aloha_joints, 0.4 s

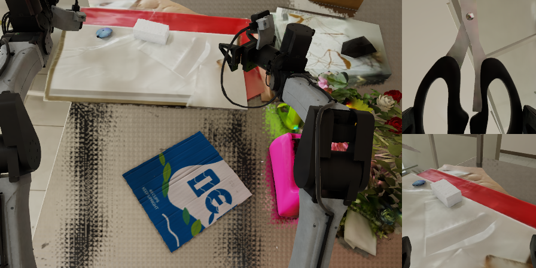R joints -3 135 103 15 -41 -10, 645 -157 180, 76 61 -21, 63 -78 -1, 98. L joints 8 147 131 6 -3 110, 723 347 218, 96 20 -17, -23 31 -92, 85. Camera 10 -3 714, 53 -9 -84, -1 -100 9
[0.145, 2.574, 2.290, 0.108, -0.054, 1.920, 0.86, -0.056, 2.354, 1.804, 0.268, -0.717, -0.177, 1.00]

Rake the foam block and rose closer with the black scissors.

[0.166, 2.666, 2.372, 0.081, -0.075, 1.923, 0.44, -0.056, 2.354, 1.804, 0.268, -0.717, -0.177, 1.00]
